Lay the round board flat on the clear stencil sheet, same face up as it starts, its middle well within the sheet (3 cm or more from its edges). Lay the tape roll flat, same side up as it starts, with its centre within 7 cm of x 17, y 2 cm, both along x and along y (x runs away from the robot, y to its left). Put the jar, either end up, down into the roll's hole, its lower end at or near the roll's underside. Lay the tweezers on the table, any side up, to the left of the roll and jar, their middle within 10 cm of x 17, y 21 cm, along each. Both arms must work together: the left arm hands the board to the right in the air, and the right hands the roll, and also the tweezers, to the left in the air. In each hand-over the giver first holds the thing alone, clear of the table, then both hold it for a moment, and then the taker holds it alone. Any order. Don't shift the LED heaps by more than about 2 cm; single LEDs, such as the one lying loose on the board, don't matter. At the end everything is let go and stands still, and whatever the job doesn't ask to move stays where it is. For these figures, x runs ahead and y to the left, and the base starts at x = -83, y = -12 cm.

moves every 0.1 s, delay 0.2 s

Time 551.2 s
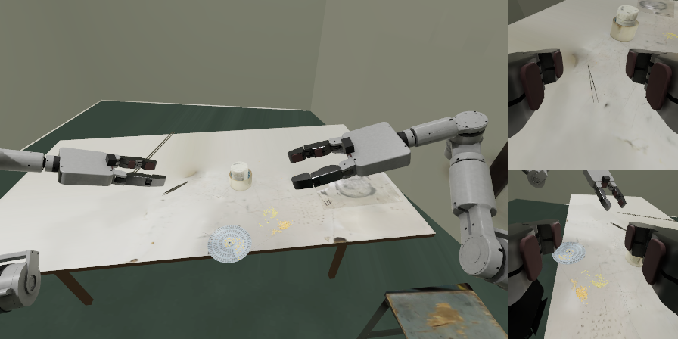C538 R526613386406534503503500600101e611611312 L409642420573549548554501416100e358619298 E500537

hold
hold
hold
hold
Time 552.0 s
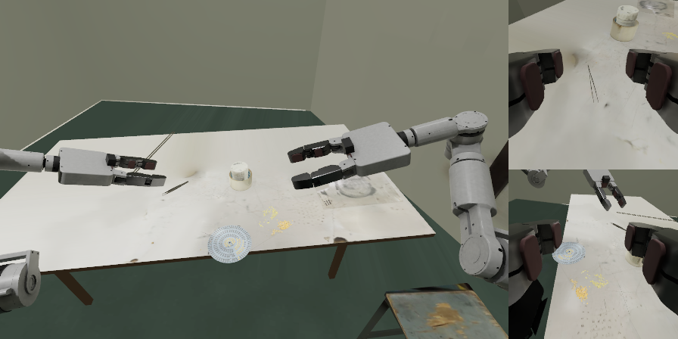C538 R526613386406534503503500600101e611611312 L409642420573549548554501416100e358619298 E500537

hold
hold
hold
hold
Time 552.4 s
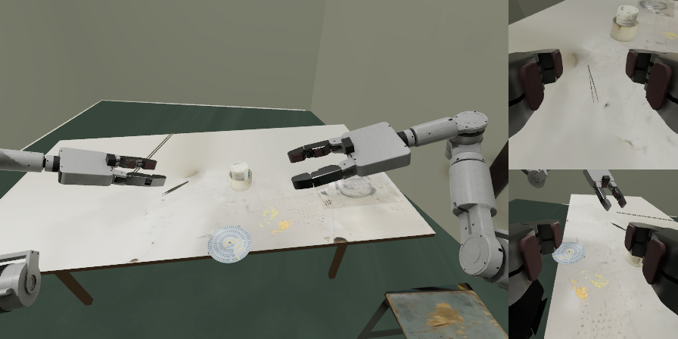C538 R526613386406534503503500600101e611611312 L409642420573549548554501416102e358619298 E500537

hold
hold
hold
hold
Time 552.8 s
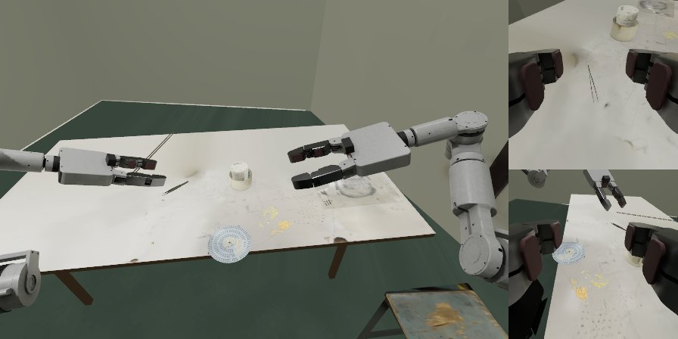C538 R526613386406534503503500600101e611611312 L409643420573549548554501416100e358619298 E500537

hold
hold
hold
hold
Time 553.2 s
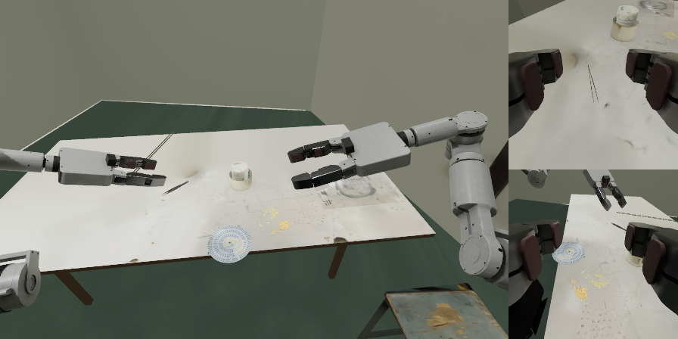C538 R526613386406534503503500600101e611611312 L409643420573549548554501416102e358619298 E500537

hold
hold
hold
hold
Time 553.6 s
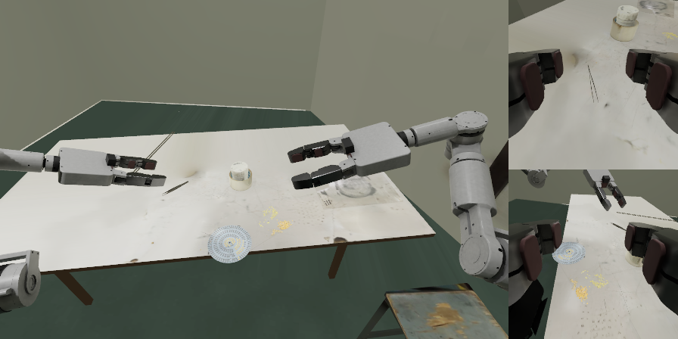C538 R526613386406534503503500600101e611611312 L409643420573549548554501416100e358619298 E500537

hold
hold
hold
hold
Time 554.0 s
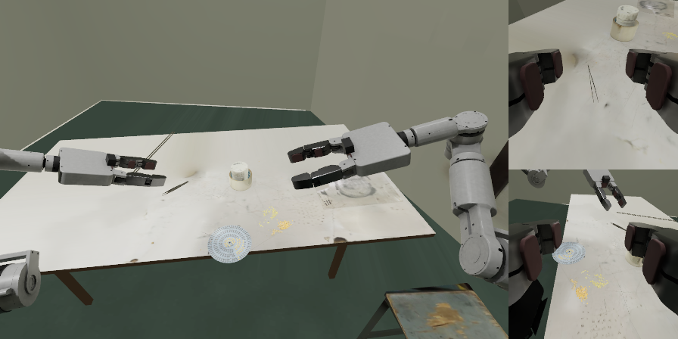C538 R526613386406534503503500600101e611611312 L409643420573549548554501416102e358619298 E500537

hold
hold
hold
hold
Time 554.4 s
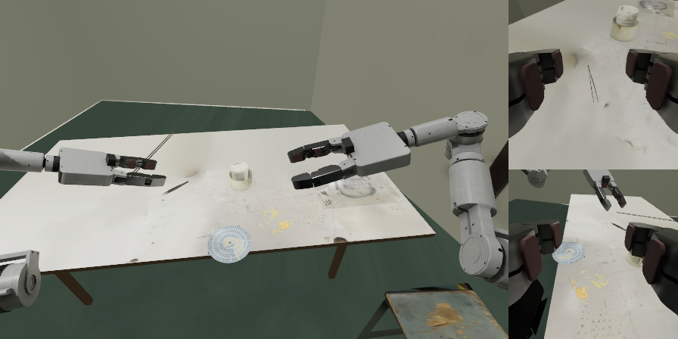C538 R526613386406534503503500600101e611611312 L409643420573549548554501416100e358619298 E500537

hold
hold
hold
hold
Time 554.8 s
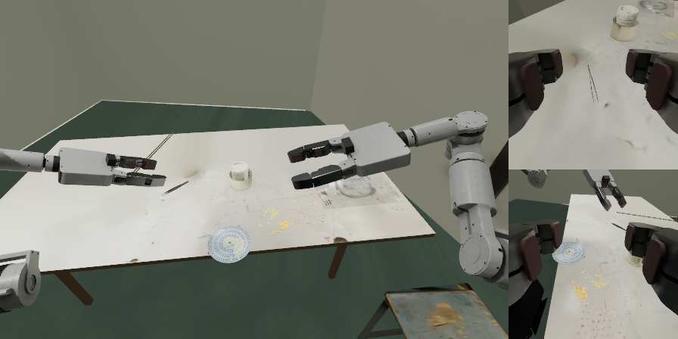C538 R526613386406534503503500600101e611611312 L409643420573549548554501416102e358619298 E500537

hold
hold
hold
hold
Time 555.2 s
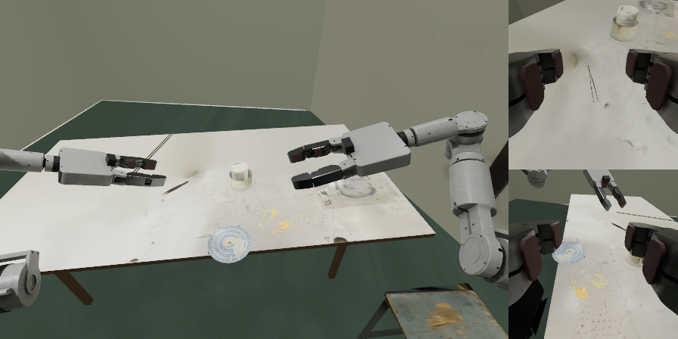C538 R526613386406534503503500600101e611611312 L409643420573549548554501416100e358619298 E500537

hold
hold
hold
hold
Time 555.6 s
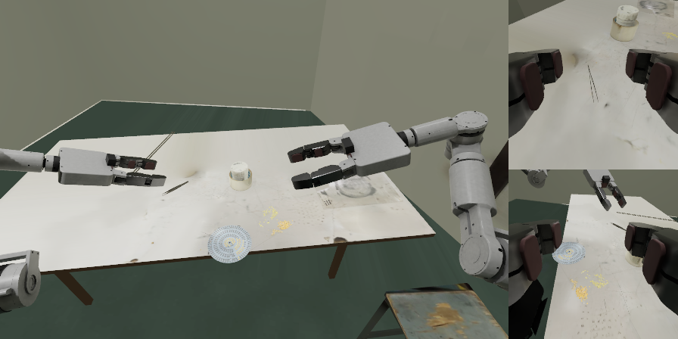C538 R526613386406534503503500600101e611611312 L409643420573549548554501416102e358619298 E500537

hold
hold
hold
hold
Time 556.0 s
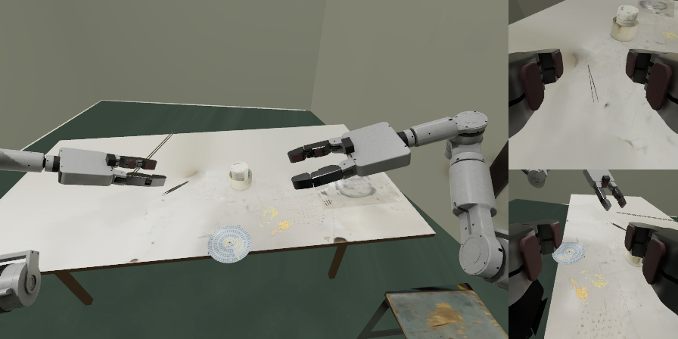C538 R526613386406534503503500600101e611611312 L409643420573549548554501416100e358619298 E500537

hold
hold
hold
hold
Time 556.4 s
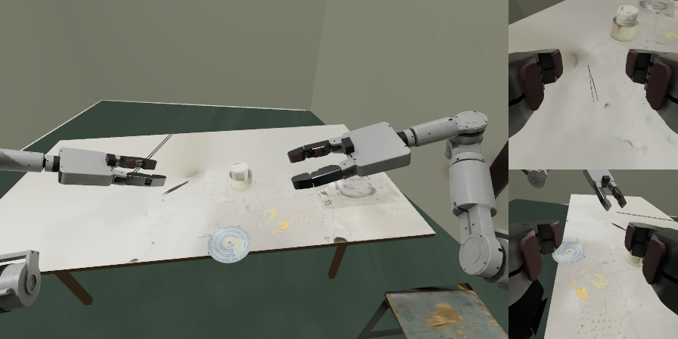C538 R526613386406534503503500600101e611611312 L409643420573549548554501416102e358619298 E500537

hold
hold
hold
hold
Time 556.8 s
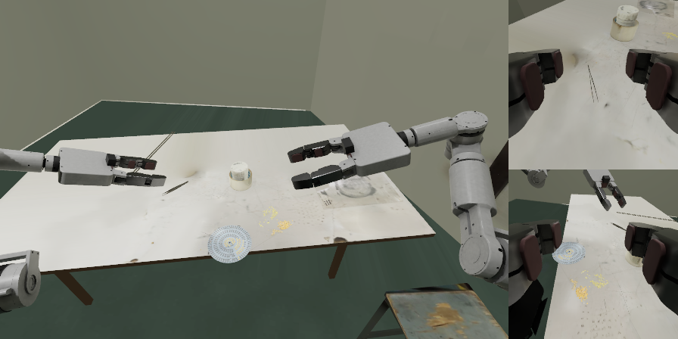C538 R526613386406534503503500600101e611611312 L409643420573549548554501416100e358619298 E500537

hold
hold
hold
hold
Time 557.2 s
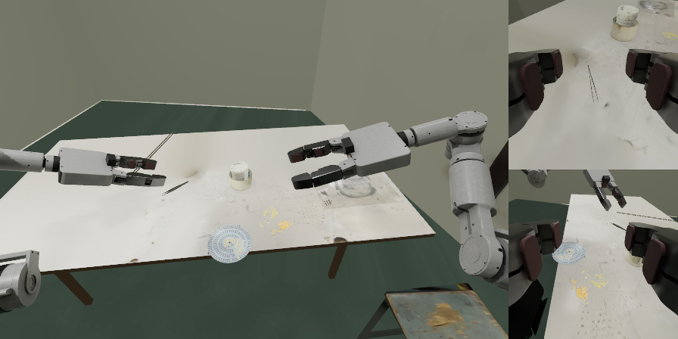C538 R526613386406534503503500600101e611611312 L409643420573549548554501416102e358619298 E500537

hold
hold
hold
hold
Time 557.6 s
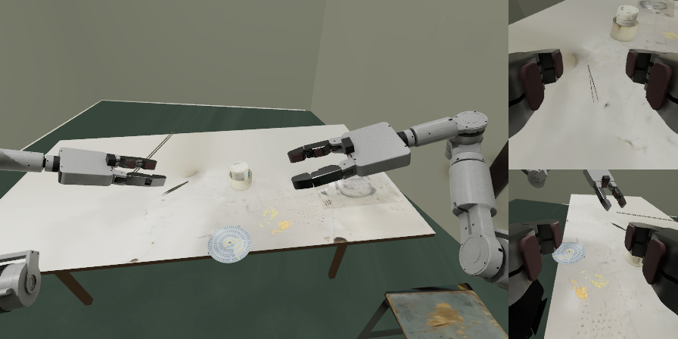C538 R526613386406534503503500600101e611611312 L409643420573549548554501416100e358619298 E500537

hold
hold
hold
hold
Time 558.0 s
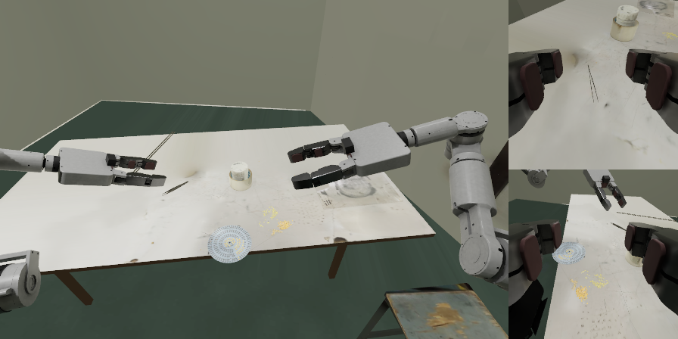C538 R526613386406534503503500600101e611611312 L409643420573549548554501416102e358619298 E500537

hold
hold
hold
hold
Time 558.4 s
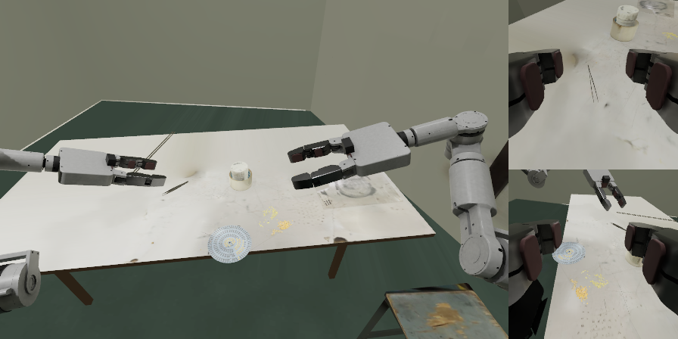C538 R526613386406534503503500600101e611611312 L409643420573549548554501416100e358619298 E500537

hold
hold
hold
hold
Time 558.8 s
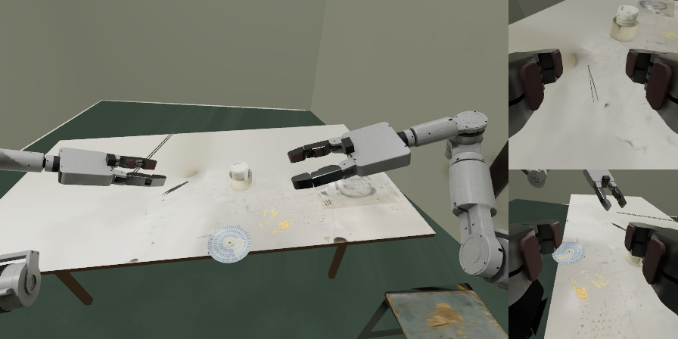C538 R526613386406534503503500600101e611611312 L409643420573549548554501416102e358619298 E500537

L507501494498500498500e502504498
L523505477493501492500e508514492
L542510455488502486500e516527484
L554512435483503481500e523538474
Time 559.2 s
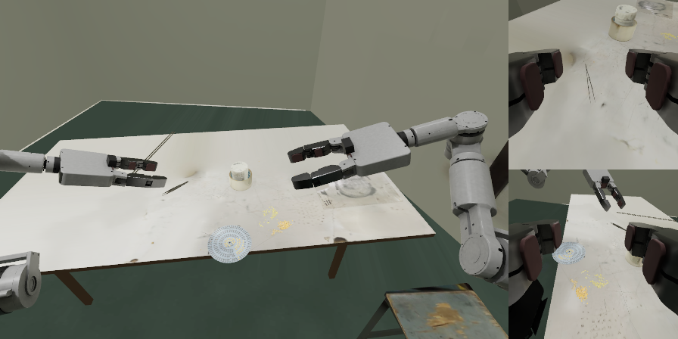C538 R526613386406534503503500600101e611611312 L412643417574549546554497416100e359621297 E500537

L558511418478504477500e528543465
L554507407476504476500e531544457
L547505402475504478500e533543450
L538503402475504481500e533537448
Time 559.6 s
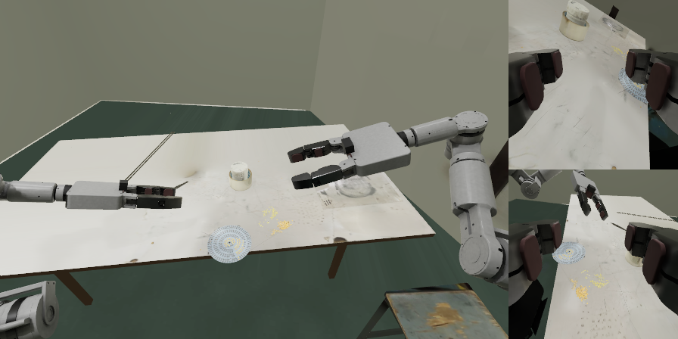C538 R526613386406534503504500600101e611611312 L437647382591532527540453422102e370638283 E500537

L528500409478504484500e531530449
L520500423481503488500e527522454
L513500441485502492500e521515463
L507500465492501495500e513508477
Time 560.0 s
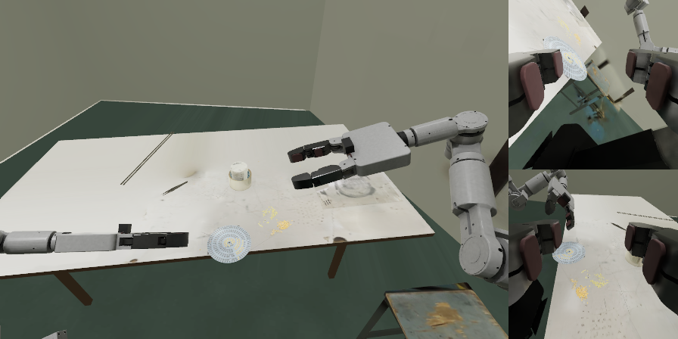C538 R526613386406534503503500600101e611611312 L449648348597518515523424439100e381650266 E500537

L503500487497500498500e506503491
L500501498
hold
hold
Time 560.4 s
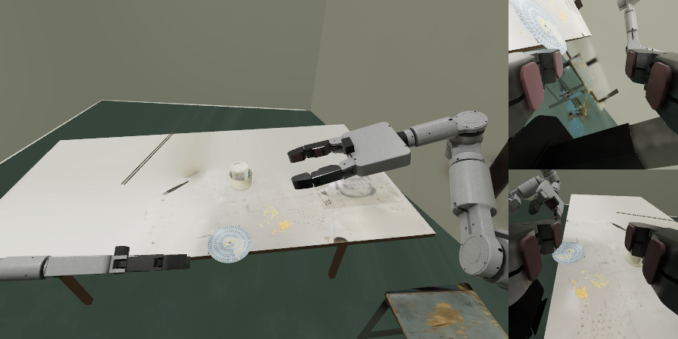C538 R526613386406534503503500600101e611611312 L451649334598513512517416448101e386654256 E500537

hold
hold
hold
hold
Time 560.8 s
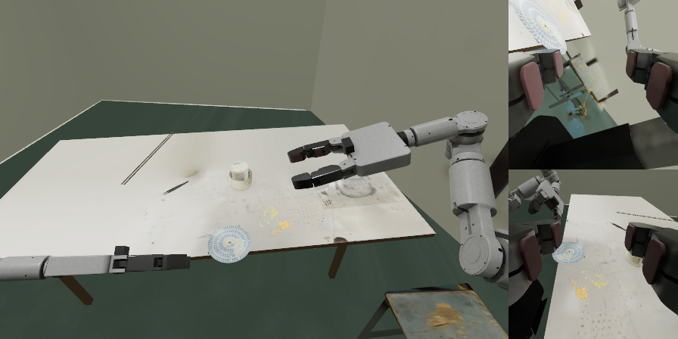C538 R526613386406534503503500600101e611611312 L451649334598513512517416448101e386654256 E500537

hold
hold
L508507502491496495500e511504488
L524526507471487486500e536510461
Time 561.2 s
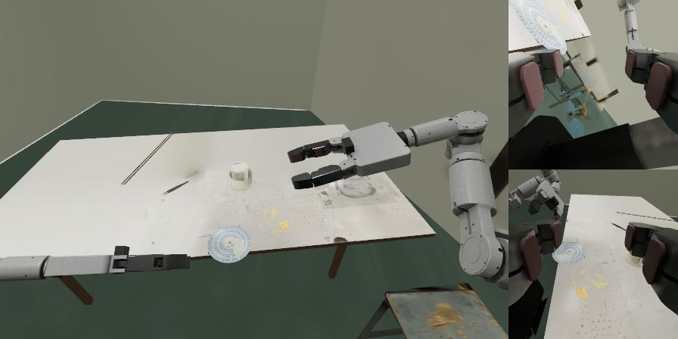C538 R526613386406534503503500600101e611611312 L451649334598513512518416448101e388654255 E500537

L532546507456480480500e554510440
L524542501463484483500e546504449
L511520497484493492500e521500477
L502505499497499498500
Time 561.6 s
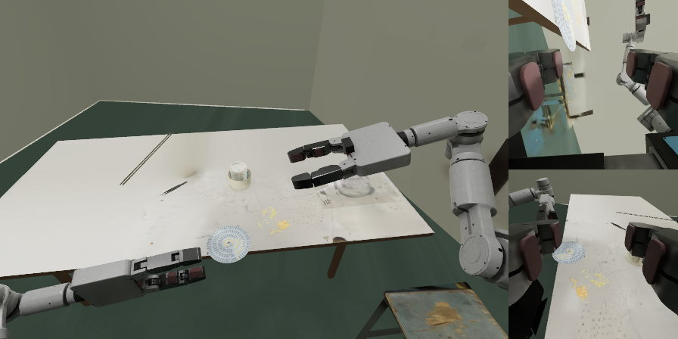C538 R526613386406534503503500600101e611611312 L460661337596502528505401491101e399657242 E500537

hold
hold
hold
hold
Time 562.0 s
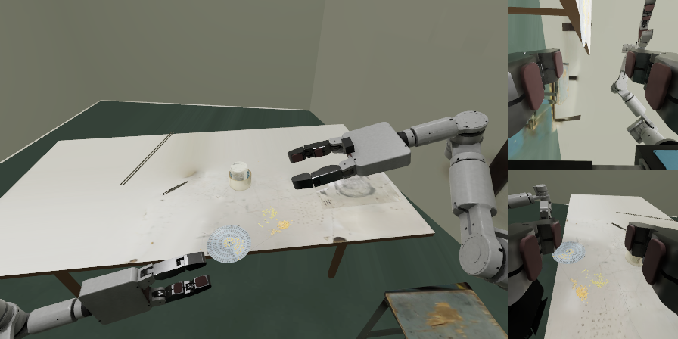C538 R526613386406535503503500600101e611611312 L462664337595501531501400500101e404657237 E500537

hold
hold
hold
hold
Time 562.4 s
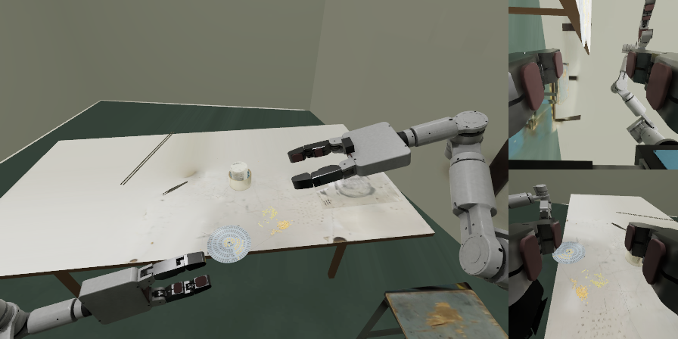C538 R526613386406535503503500600101e611611312 L462664337595501531501400500101e404657237 E500537

hold
hold
hold
hold
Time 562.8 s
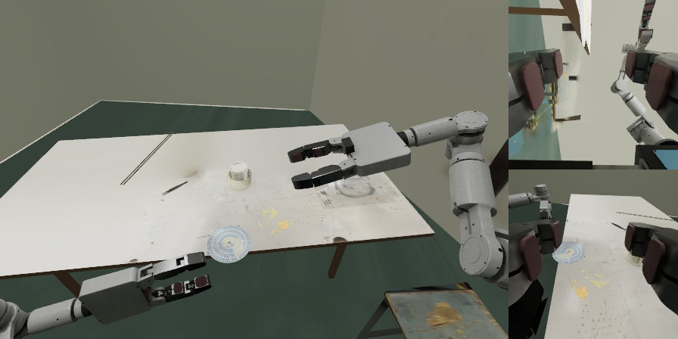C538 R526613386406535503503500600101e611611312 L462664337595501531501400500102e404657237 E500537

hold
hold
hold
hold
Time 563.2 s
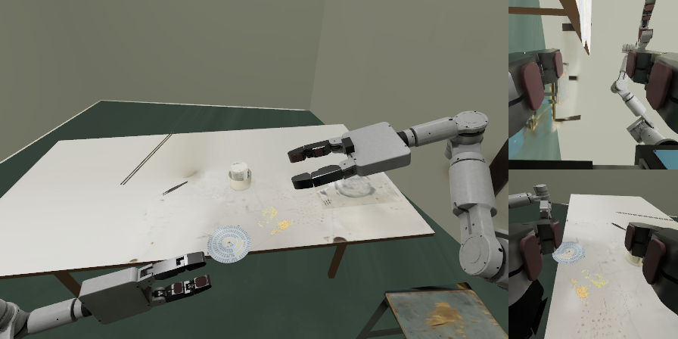C538 R526613386406535503503500600101e611611312 L462664337595501531501400500101e404657237 E500537

hold
hold
hold
hold
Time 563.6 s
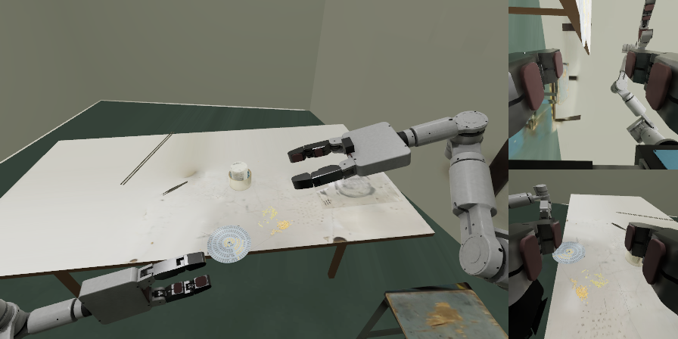C538 R526613386406535503503500600101e611611312 L462664337595501531501400500101e404657237 E500537

hold
hold
hold
hold
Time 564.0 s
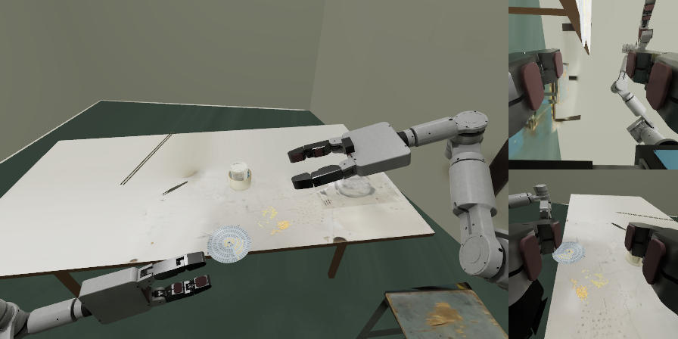C538 R526613386406535503503500600101e611611312 L462664337595501531501400500101e404657237 E500537

hold
hold
hold
hold
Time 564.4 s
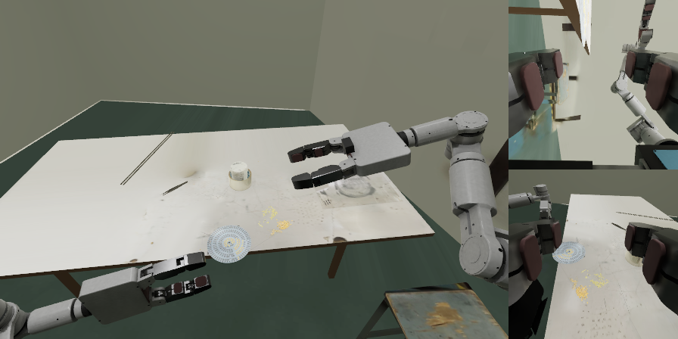C538 R526613386406535503503500600101e611611312 L462664337595501531501400500101e404657237 E500537

hold
hold
hold
hold
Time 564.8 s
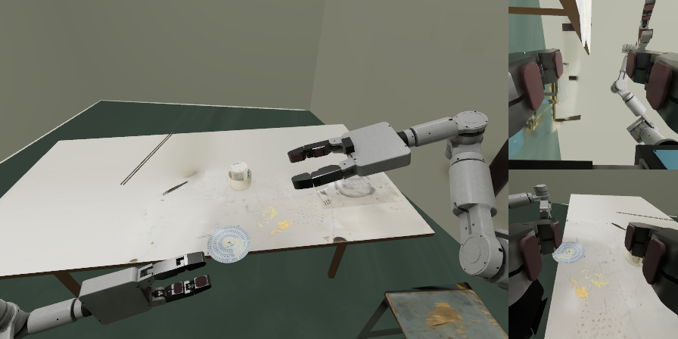C538 R526613386406535503503500600101e611611312 L462664337595501531501400500099e404657237 E500537

hold
hold
hold
hold
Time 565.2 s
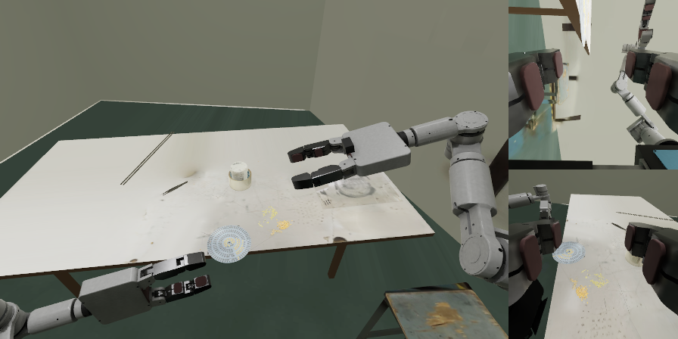C538 R526613386406535503503500600101e611611312 L462664337595501531501400500101e404657237 E500537

hold
hold
hold
hold
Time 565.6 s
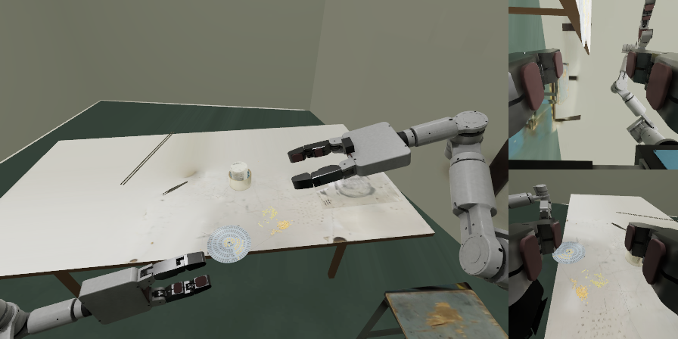C538 R526613386406535503503500600101e611611312 L462664337595501531501400500101e404657237 E500537

hold
hold
hold
hold
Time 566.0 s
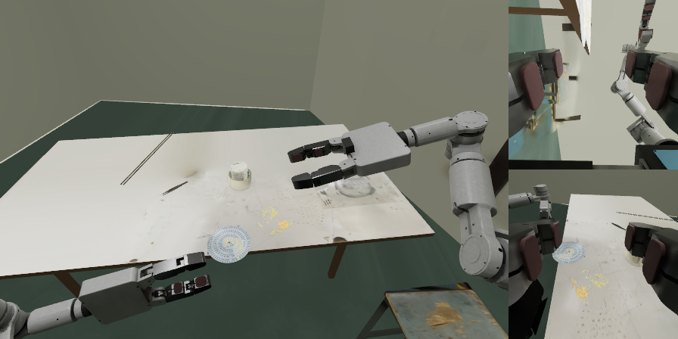C538 R526613386406535503503500600101e611611312 L462664337595501531501400500101e404657237 E500537

hold
hold
hold
hold
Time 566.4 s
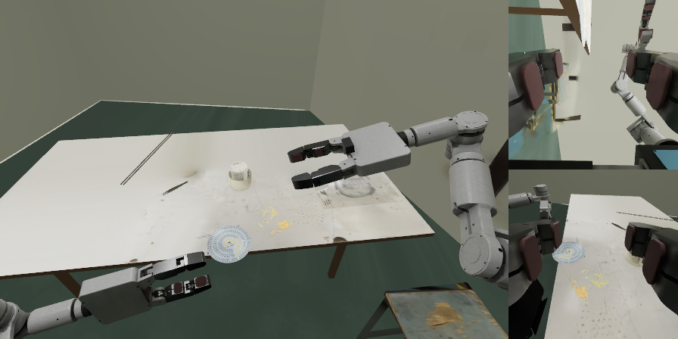C538 R526613386406535503503500600101e611611312 L462664337595501531501400500101e404657237 E500537

hold
hold
hold
hold
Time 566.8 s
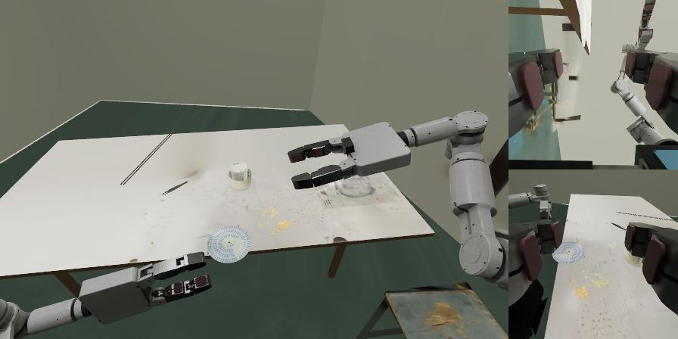C538 R526613386406535503503500600101e611611312 L462664337595501531501400500102e404657237 E500537

hold
hold
hold
hold
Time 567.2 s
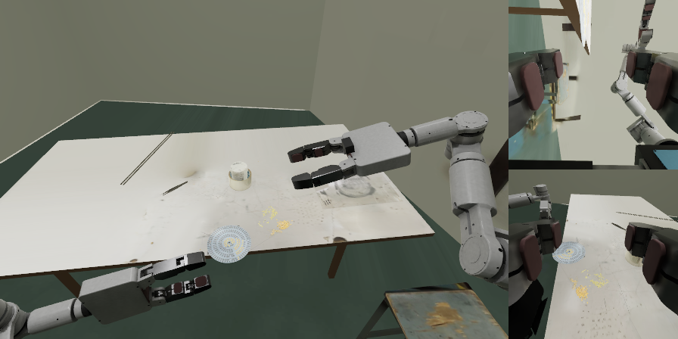C538 R526613386406535503503500600101e611611312 L462664337595501531501400500101e404657237 E500537

hold
hold
hold
hold
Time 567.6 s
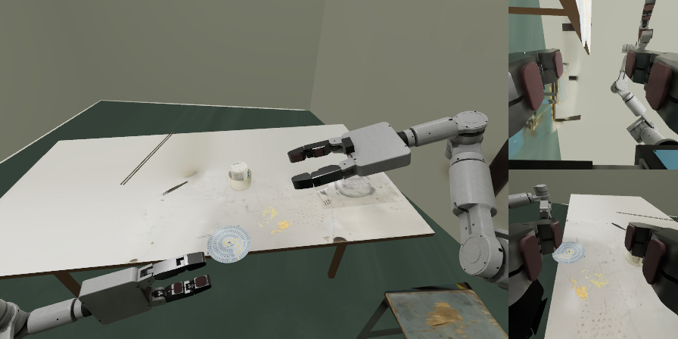C538 R526613386406534503503500600101e611611312 L462664337595501531501400500101e404657237 E500537

hold
hold
hold
L515506512e509499506
